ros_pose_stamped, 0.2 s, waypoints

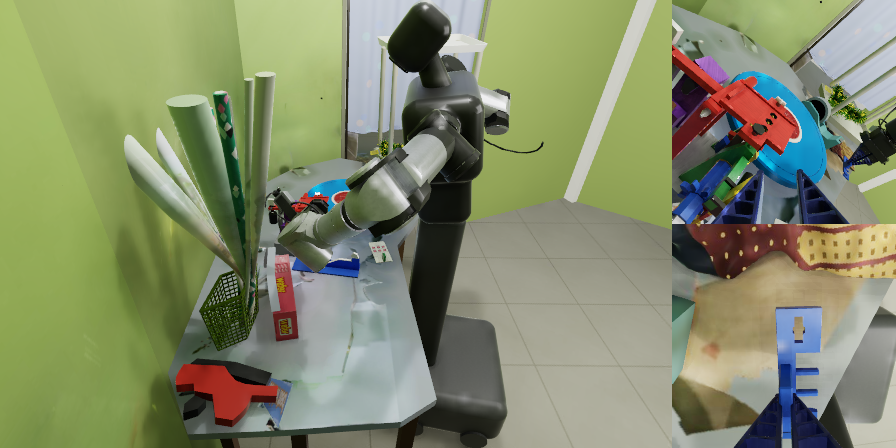R 15 -383 61, 0 1 -100, -100 -3 0, 8. L 328 155 254, 21 -95 -21, -64 -30 70, 23. Camera 58 1124 886, 17 -81 -57, -98 -20 0
right_pose: {position: {x: 0.0155, y: -0.3830, z: 0.0613}, orientation: {x: -0.716, y: 0.698, z: 0.003, w: 0.002}}
right_gripper: {position: 0.0076}
left_pose: {position: {x: 0.3276, y: 0.1551, z: 0.2540}, orientation: {x: 0.749, y: -0.210, z: 0.298, w: 0.553}}
left_gripper: {position: 0.0234}

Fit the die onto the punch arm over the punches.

right_pose: {position: {x: 0.0245, y: -0.3805, z: 0.0772}, orientation: {x: -0.718, y: 0.696, z: 0.001, w: 0.005}}
right_gripper: {position: 0.0000}
left_pose: {position: {x: 0.3282, y: 0.1555, z: 0.2529}, orientation: {x: 0.749, y: -0.217, z: 0.298, w: 0.550}}
left_gripper: {position: 0.0245}
